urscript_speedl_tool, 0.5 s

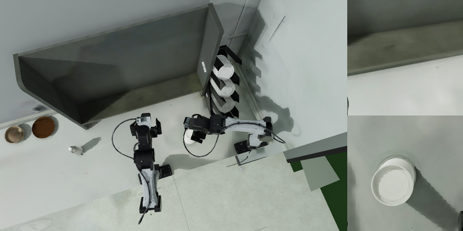R 112 1301 293, -32 94 12, 30 -2 95, 95. L -142 1159 305, -7 58 81, 100 -1 9, 98. Camera 1509, -1 96 28, 100 1 0

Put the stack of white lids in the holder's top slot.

speedl(in_tool([0.000, -0.002, -0.001, 0.00, 0.00, 0.00]), a=5) # right
rq_move(8) # right
speedl(in_tool([0.000, 0.000, 0.000, 0.00, 0.00, 0.00]), a=5) # left
rq_move(0) # left
